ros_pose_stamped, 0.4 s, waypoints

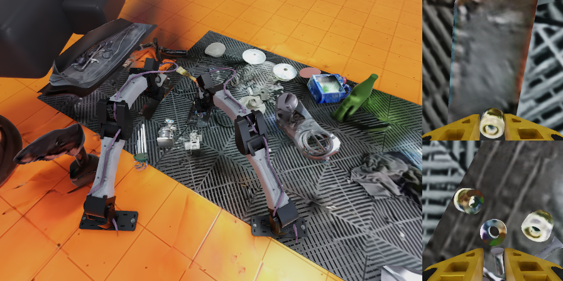R 542 1 16, 41 27 -87, 33 -93 -14, 16. L 601 228 26, 43 0 -90, -27 -95 -13, 18. Camera -173 -49 848, 54 0 -84, 3 -100 2
right_pose: {position: {x: 0.5421, y: 0.0005, z: 0.0157}, orientation: {x: -0.956, y: -0.149, z: -0.230, w: 0.107}}
right_gripper: {position: 0.0158}
left_pose: {position: {x: 0.6014, y: 0.2275, z: 0.0264}, orientation: {x: -0.964, y: 0.148, z: -0.219, w: 0.036}}
left_gripper: {position: 0.0180}

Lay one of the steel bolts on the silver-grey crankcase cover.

right_pose: {position: {x: 0.5406, y: -0.0014, z: 0.0128}, orientation: {x: -0.957, y: -0.152, z: -0.224, w: 0.105}}
right_gripper: {position: 0.0126}
left_pose: {position: {x: 0.6087, y: 0.2292, z: 0.0289}, orientation: {x: -0.960, y: 0.146, z: -0.237, w: 0.035}}
left_gripper: {position: 0.0131}
